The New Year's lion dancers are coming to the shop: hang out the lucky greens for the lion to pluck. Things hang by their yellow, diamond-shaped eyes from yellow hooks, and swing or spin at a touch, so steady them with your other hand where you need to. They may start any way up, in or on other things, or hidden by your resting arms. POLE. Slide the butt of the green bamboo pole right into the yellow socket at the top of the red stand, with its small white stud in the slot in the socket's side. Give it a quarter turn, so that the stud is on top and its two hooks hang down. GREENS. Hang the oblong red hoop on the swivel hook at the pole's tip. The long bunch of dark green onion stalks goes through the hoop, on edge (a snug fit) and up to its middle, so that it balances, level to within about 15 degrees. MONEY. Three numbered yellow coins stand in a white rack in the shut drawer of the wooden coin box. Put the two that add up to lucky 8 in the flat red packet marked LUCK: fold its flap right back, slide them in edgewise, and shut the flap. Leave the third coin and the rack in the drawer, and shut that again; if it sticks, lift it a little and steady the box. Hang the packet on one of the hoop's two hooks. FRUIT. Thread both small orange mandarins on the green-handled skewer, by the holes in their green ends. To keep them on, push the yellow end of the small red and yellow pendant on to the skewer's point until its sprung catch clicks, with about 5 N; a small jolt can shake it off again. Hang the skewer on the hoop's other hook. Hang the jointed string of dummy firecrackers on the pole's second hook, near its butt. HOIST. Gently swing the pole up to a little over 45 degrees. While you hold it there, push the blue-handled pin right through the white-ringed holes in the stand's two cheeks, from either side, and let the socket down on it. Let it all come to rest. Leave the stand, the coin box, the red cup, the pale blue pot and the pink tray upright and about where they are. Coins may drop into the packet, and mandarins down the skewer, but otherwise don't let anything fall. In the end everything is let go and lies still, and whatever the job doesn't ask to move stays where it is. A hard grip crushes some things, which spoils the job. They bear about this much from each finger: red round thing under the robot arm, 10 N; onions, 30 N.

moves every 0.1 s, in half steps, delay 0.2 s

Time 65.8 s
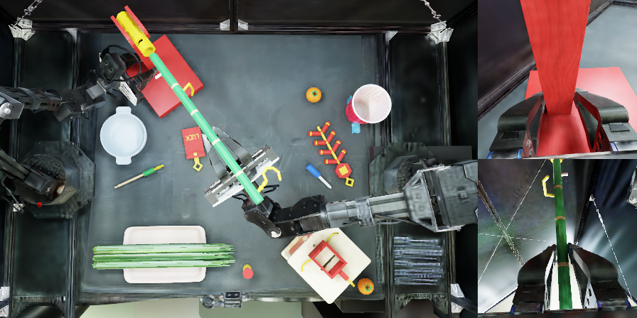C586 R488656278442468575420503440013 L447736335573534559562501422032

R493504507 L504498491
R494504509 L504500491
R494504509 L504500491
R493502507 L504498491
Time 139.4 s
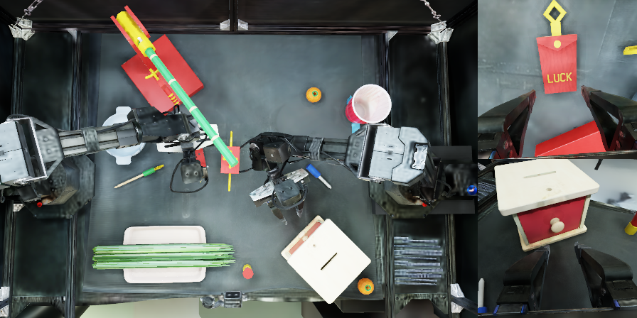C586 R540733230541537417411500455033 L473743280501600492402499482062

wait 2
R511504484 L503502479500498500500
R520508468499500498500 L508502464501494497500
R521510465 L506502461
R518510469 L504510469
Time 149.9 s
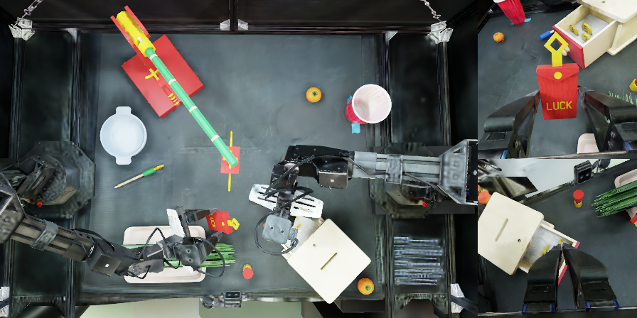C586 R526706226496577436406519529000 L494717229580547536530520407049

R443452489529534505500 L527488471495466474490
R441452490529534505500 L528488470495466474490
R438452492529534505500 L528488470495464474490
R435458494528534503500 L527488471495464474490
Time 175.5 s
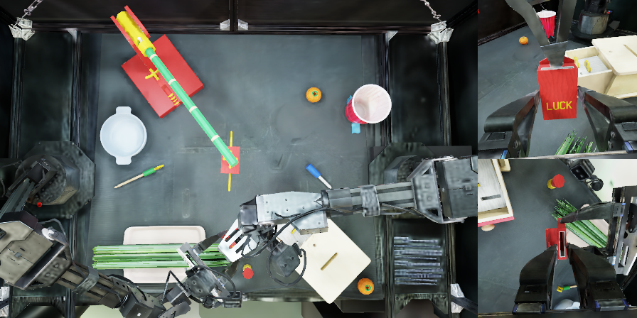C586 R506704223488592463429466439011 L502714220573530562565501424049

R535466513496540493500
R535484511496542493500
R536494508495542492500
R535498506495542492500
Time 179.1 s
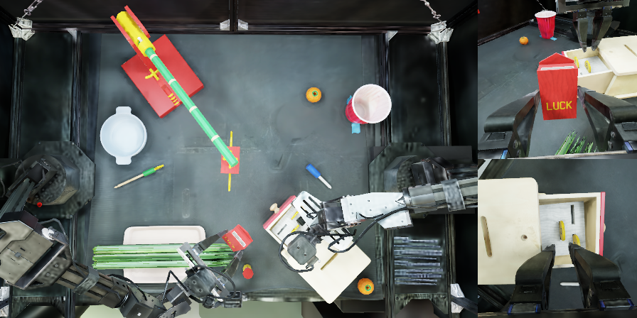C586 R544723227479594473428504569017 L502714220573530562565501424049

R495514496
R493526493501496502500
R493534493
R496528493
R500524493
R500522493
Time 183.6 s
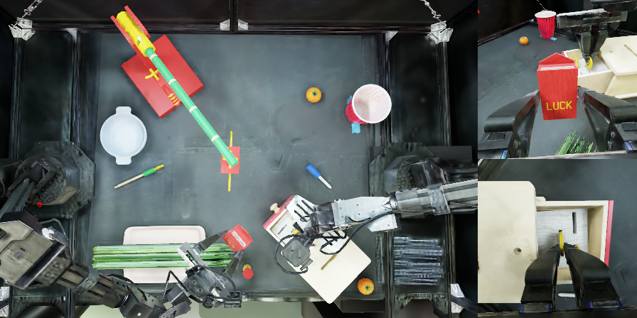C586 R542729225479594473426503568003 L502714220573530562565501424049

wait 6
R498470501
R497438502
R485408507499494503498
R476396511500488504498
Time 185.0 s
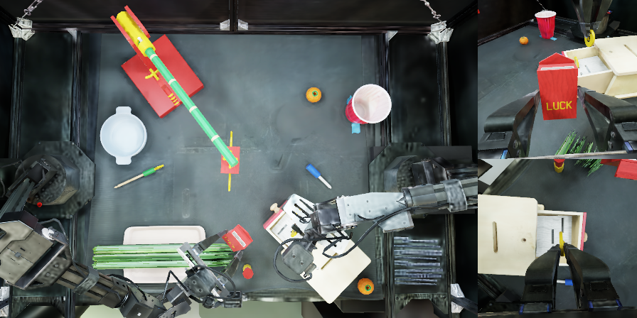C586 R535707227478593470418499557003 L502714220573530562565501424049

R452462502500458512498
R453466501500458512498
R458474498499460510498
R460478497498460511498
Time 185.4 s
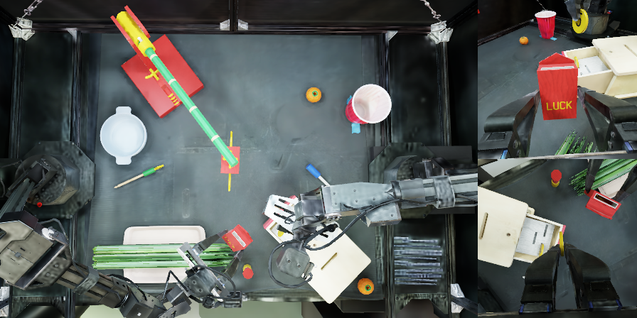C586 R526698229479591465406491533003 L502714220573530562565501424049

R463482498498458511498
R465484497498458511498
R468488494498458511498
R468490494499460513498
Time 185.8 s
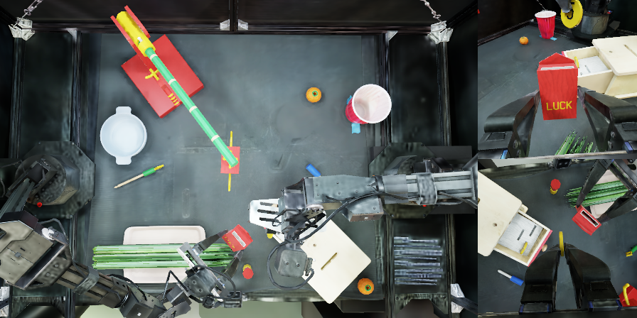C586 R519694229483590459402483504003 L502714220573530562565501424049

R469492492500458512498
R471494492499458510498
R475496490498458511498
R476500492498460511498
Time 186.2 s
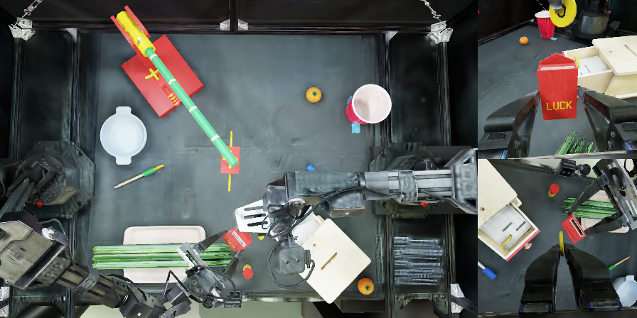C586 R513693228487589456406475478003 L502714220573530562565501424049

R477502491499458513498
R477504491499458513498
R478506488498458511498
R480508487499458510498
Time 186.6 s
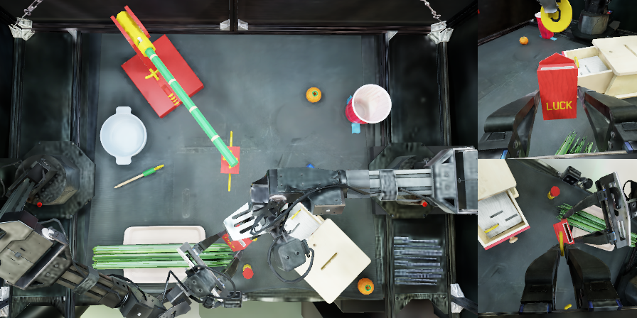C586 R509693227491588453415469457003 L502714220573530562565501424049

R486512490498472508498
R492514491498484504498
R494516490498492501498
R494514490498494501498
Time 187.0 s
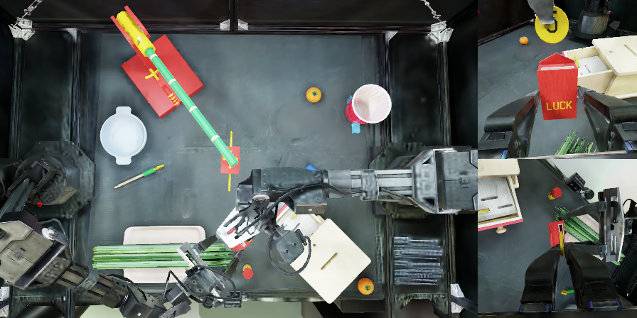C586 R507696226496587452426464442003 L502714220573530562565501424049

R495512489499492503498
R495512489499492503498
R498508489498494501498
R500504488
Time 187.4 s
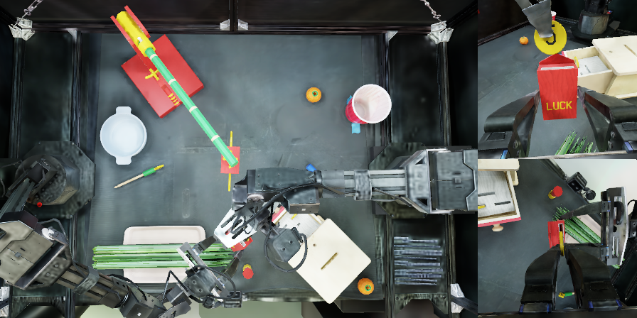C586 R505698226497587451428464440003 L502714220573530562565501424049

R501500490
R501498490
R501498490
R501496490
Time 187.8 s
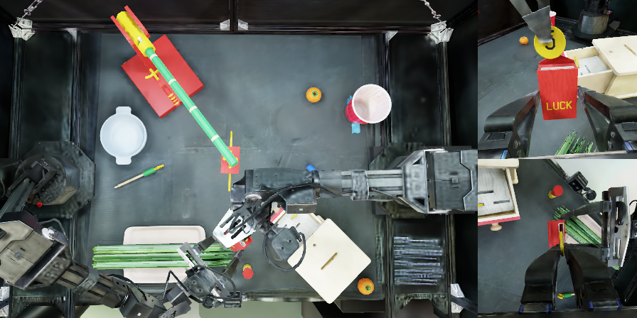C586 R505699226497587451429464440003 L502714220573530562565501424049

R503500493
R501500494
hold
hold
hold
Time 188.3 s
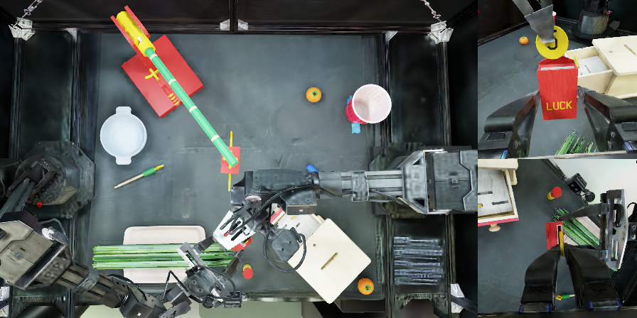C586 R505699225497587451430463439003 L502714220573530562565501424049

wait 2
R502504499
R502512496
R504518495500502500498
R507516496
R507512500
R507506500
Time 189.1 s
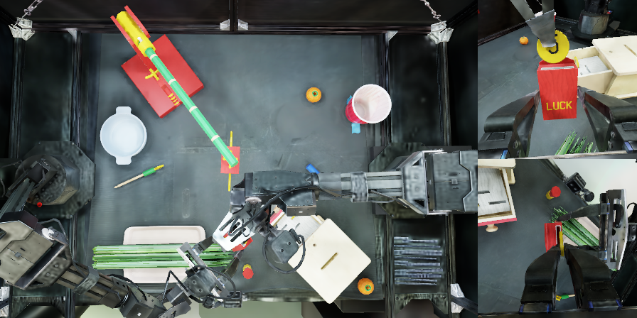C586 R504700224496587451430462440003 L502714220573530562565501424049

R507504500
R507504500
R507504500
R506502501
R504500500
hold
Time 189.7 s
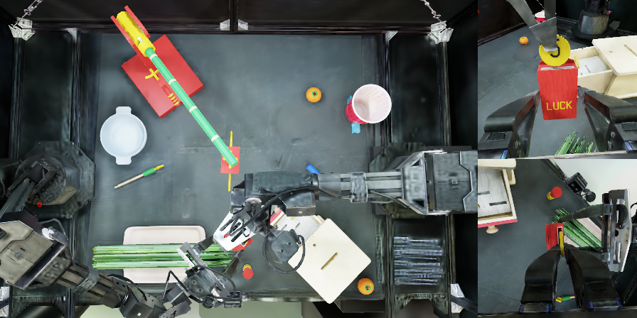C586 R505701224497587451429463440003 L502714220573530562565501424049

hold
hold
hold
hold
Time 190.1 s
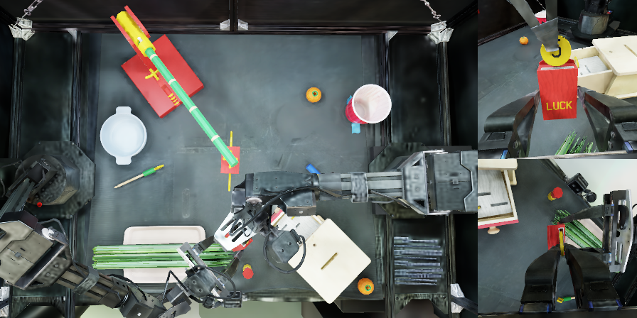C586 R505701224496587451429463440003 L502714220573530562565501424049

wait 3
R497504499
R494510499
R495512496
R495518496
R498516497
R499516498
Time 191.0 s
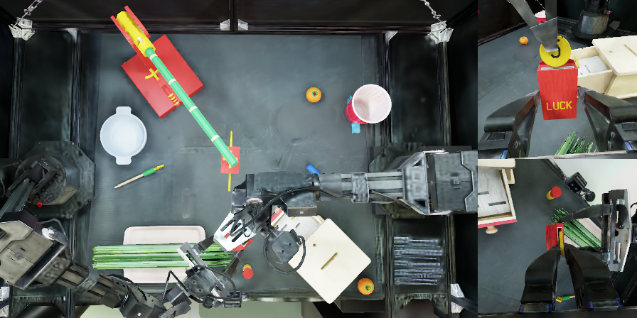C586 R505701224495587451430462440003 L502714220573530562565501424049

R499514498
R499514498
R499514498
R500512500
R500510500
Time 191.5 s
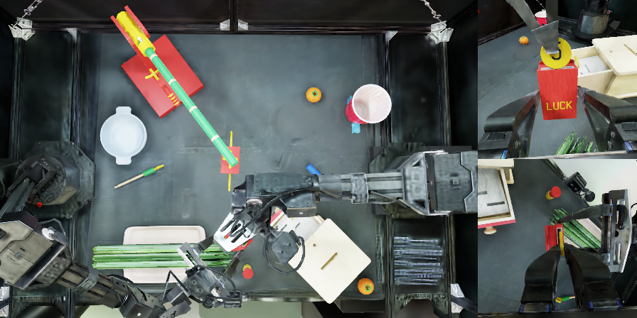C586 R505702223495587450429462440003 L502714220572530562565501424049

R499508503
R499506503
R501506502 L502496503
R501506502 L504496502
R501506502
R501506502
R501506502
R499506503
R499506503
R499506503
R499506503
R503496505
R505484508
R505486508
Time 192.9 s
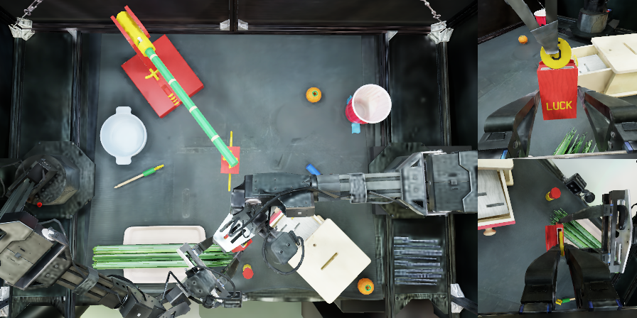C586 R505702223496586450429462440003 L502714219573530562564501423049

R502488506 L498504501
R499488506 L494510494
R499488506 L494510494
R498488504 L496508493
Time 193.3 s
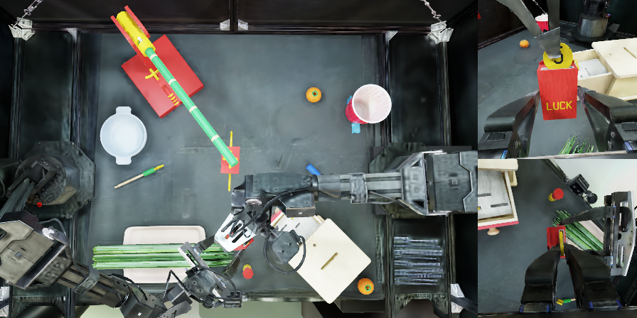C586 R506702224497587451429464439003 L502713221573528563565501424049

R498488504 L497506495
R497488502 L498502497
R497488502 L498502497
R497490502
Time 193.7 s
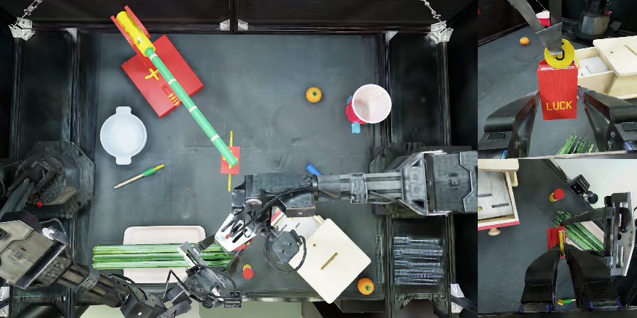C586 R506702224498587451429464439003 L502714220572530562565501424049

R497492502
R498496501
hold
hold
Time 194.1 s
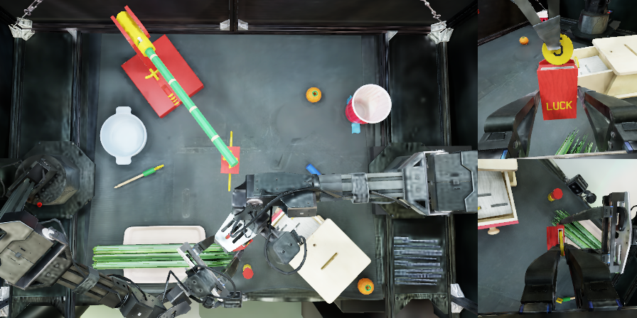C586 R506701224497587451430463439003 L502714220572530562565501424049

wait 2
R497506499
R496512498
R496518498
R495522496
R498520497
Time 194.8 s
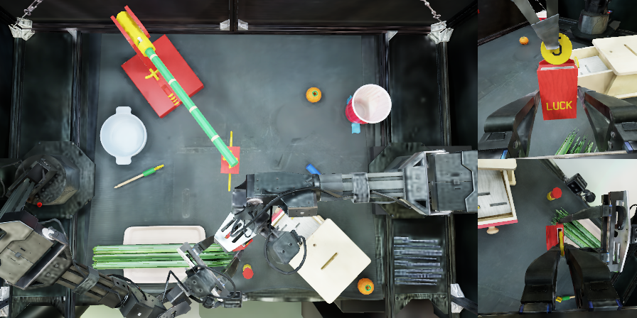C586 R505700224495587451430462440003 L502714220573530562565501424049

R500520496
R502518496
R502518496
R502516496
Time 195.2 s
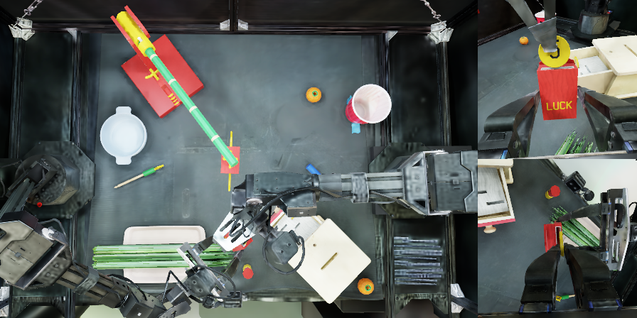C586 R504701224495587451429462440003 L502714220573530562565501424049

R502516496
R502514496
R503512498
R504510500
R504510500
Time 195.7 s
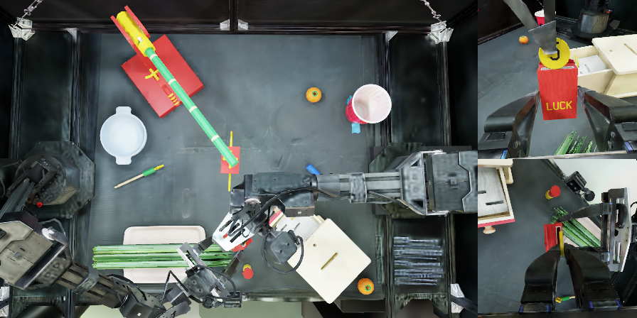C586 R504702224495587450429462440003 L502714220572530562565501424049

R503508501
R503508501
R503506501 L503496501
R503504501 L503496501
R502504499 L503496501
R502504499 L503496501
R502504499
R502504499
R502504499
R502504499
R502504499
R502504499
R508494502
R512484504
R510484505
R505486504 L498504501
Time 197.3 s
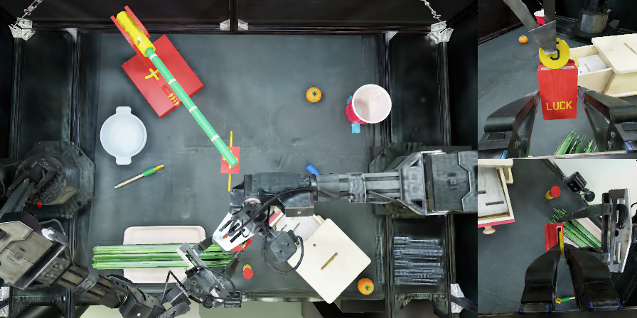C586 R505702224496587451429463440003 L502713220573529562564501423049

R502484503 L495508496
R501484502 L494508494
R501484502 L495506496
R503484501 L495506496
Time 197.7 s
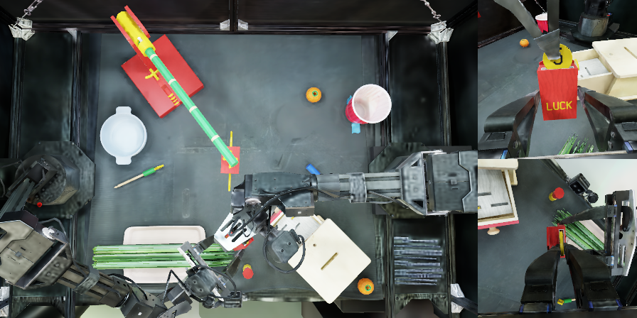C586 R506702224497587451429464439003 L502713221573529563565501424049

R500484500 L497506495
R498486501 L498504494
R498490501 L500500496
R497492499
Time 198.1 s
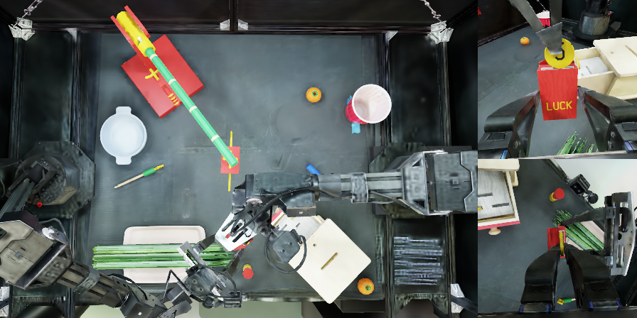C586 R506701224498587451429464439003 L502714220572530562565501424049

R496494500
L500500504
hold
hold
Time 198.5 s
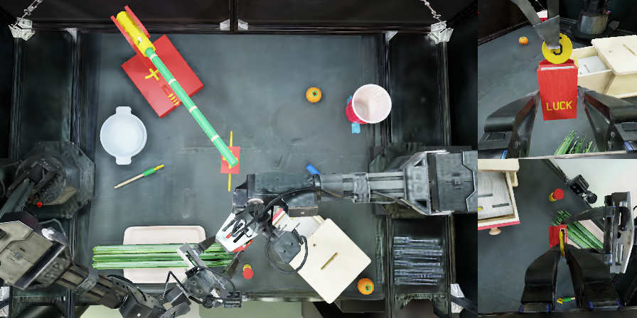C586 R506701224497587451429463440003 L502714220573530562565501424049

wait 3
R493498497
R490498495
R492502498
R496508498
R498510497
R498510497
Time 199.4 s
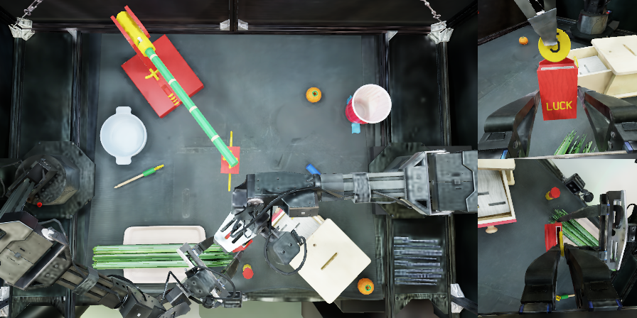C586 R505699224495587451430462440003 L502714220573530562565501424049

R499510498
R501512497
R501508497
R501506497
R500504500
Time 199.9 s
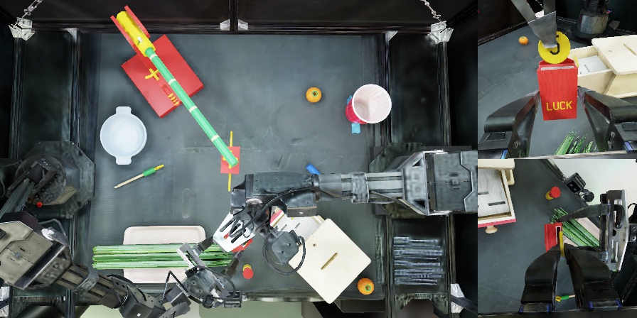C586 R505700224496587451429462440003 L502714220573530562565501424049

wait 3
R502502499
R502504496
R502504496
R505504497
R505504497
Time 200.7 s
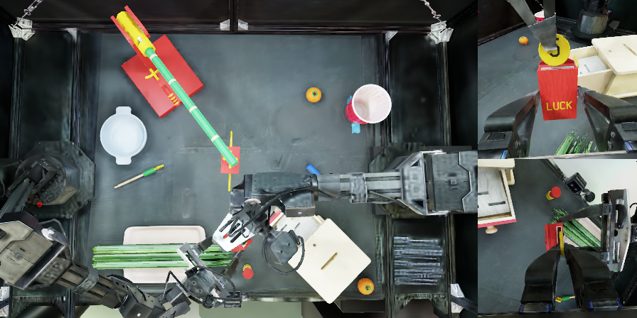C586 R504701224496587451429463440003 L502714220573530562565501424049

R505504497
R505504497
R505504497
R506504498
R503502498
hold
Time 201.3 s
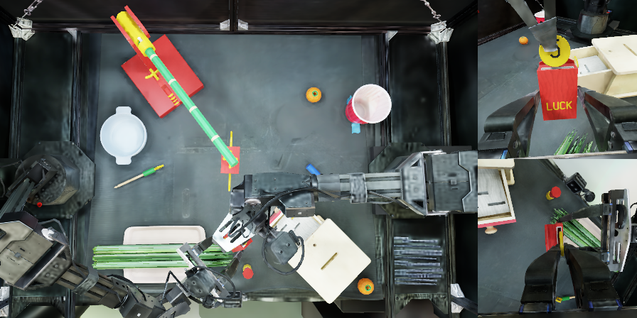C586 R505701224496587451429463440003 L502714220573530562565501424049

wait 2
R499504498
R498510497
R498508497
R498508497
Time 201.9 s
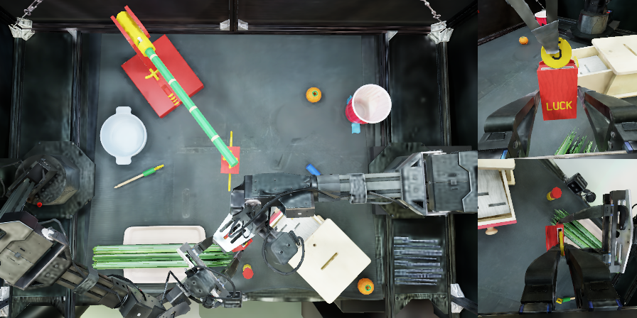C586 R505702223496587451429463440003 L502714220573530562565501424049

R498506497 L502496499
R498506497
R498506497
R498506497
R498506497
R499506498
R499506498
R500504500
R500504500
R500504500
R500504500 L501496502
R500504500
R500504500
R500504500
R500504500
R504494502
R506484506
R506484506
R506486506
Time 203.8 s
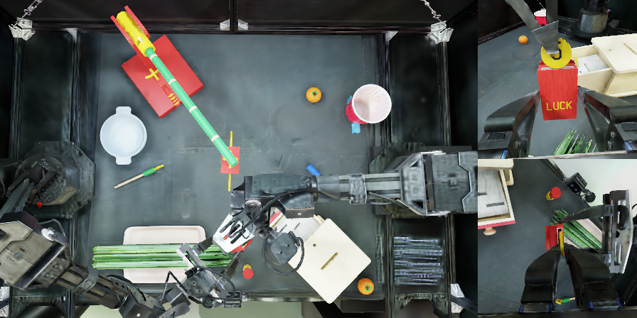C586 R505702223496587450429462440003 L502714219573530562564501423049

R503488505
R503490505
R503490505
R500488504 L499504498
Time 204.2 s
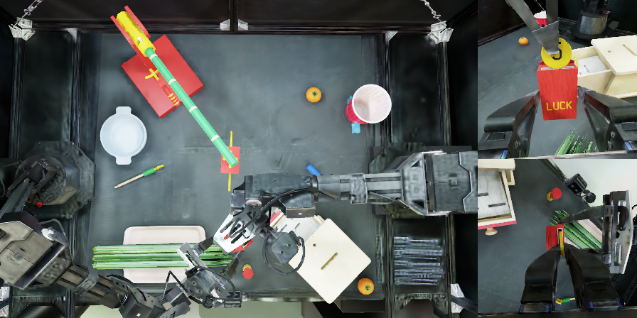C586 R505702223497587451429463440003 L502713220573529562565501424049

R501488502 L500506496
R499488503 L498506494
R498488501 L498504494
R497490502 L498504494
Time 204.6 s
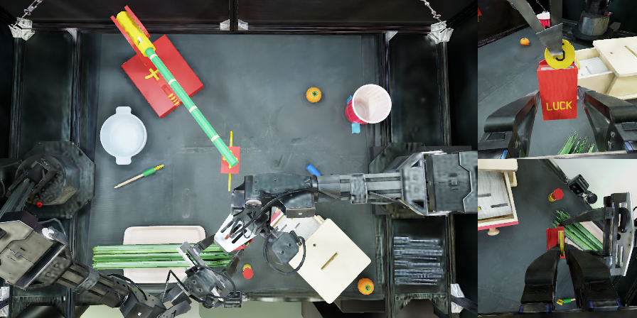C586 R506702223497587451429464439003 L502713221572529563565501424049

R497492502 L498502494
R499496503 L498502494
hold
hold
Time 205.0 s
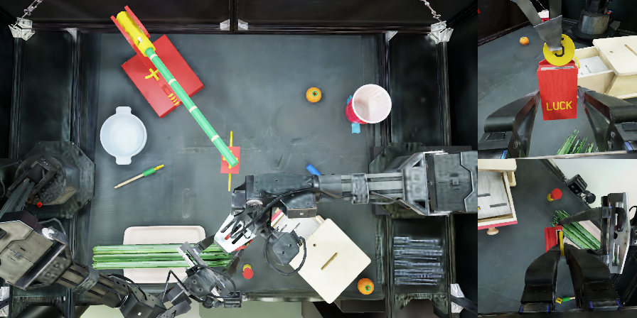C586 R505700223497587451430463440003 L502714220572530562565501424049

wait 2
R499506506
R498510508
R497508507
R499508506
R499508503
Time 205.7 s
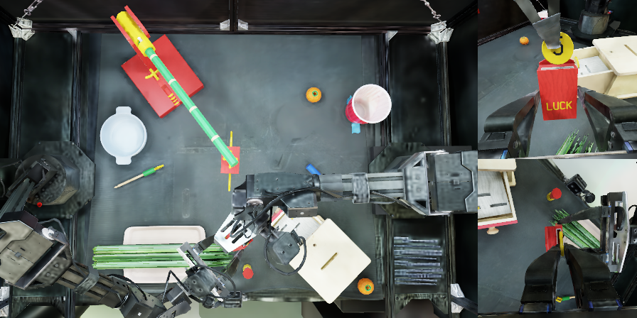C586 R505700224496587451429463440003 L502714220572530562565501424049

R500508500
R500508500
R500508500
R501508502
R501508502
R501508502
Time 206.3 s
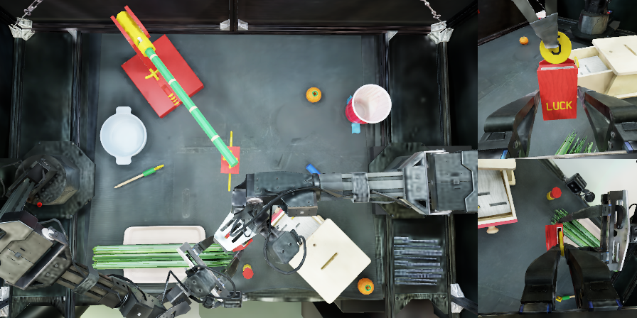C586 R505700224496587451430462440003 L502714220573530562565501424049

R501508502
R503508501
R502504499
hold
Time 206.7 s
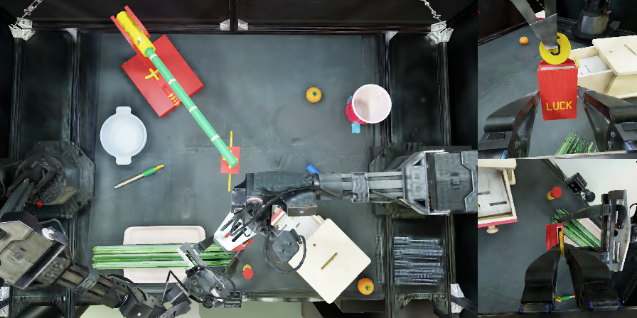C586 R505701224496587451429463440003 L502714220573530562565501424049

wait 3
R499504498
R498508497
R495512496
R496512493
R498508494
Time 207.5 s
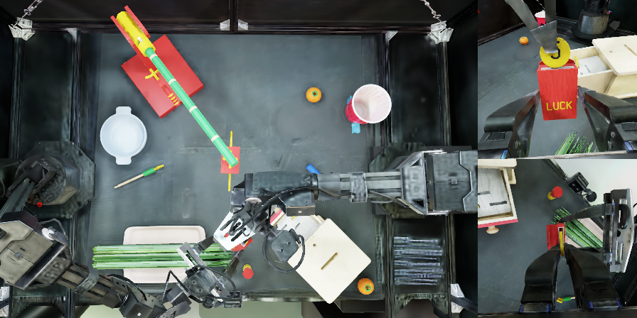C586 R505702224496587451429463440003 L502714220573530562565501424049

R500502496
hold
hold
R501500494
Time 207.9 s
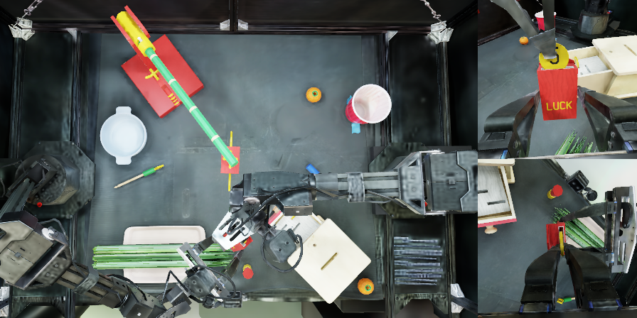C586 R504703224496587451429463440003 L502714220573530562565501424049

R500500496
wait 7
R497504499
R496508498
R498510497
R497512495
R500512496
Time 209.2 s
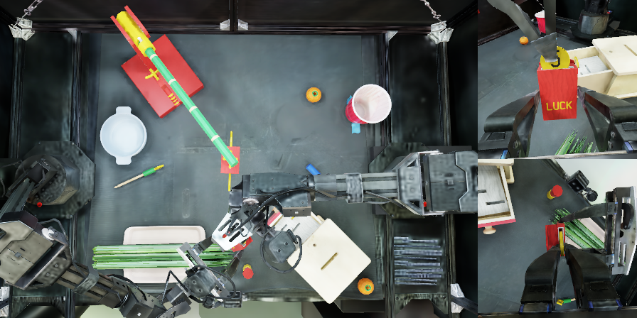C586 R504704224496587451429463440003 L502714220573530562565501424049

R501508497
R502506499500500500514
R503506501500500500508
R503504501
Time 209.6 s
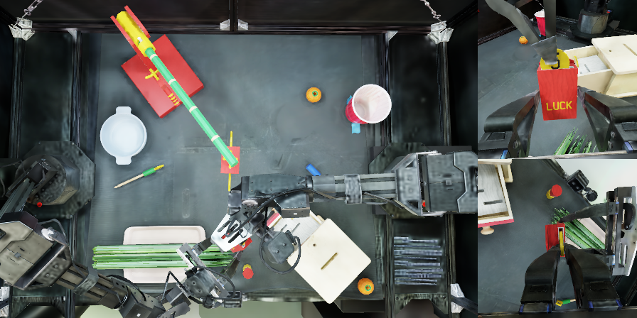C586 R503705223496587451430463440006 L502714220573530562565501424049

R503504501
hold
hold
hold
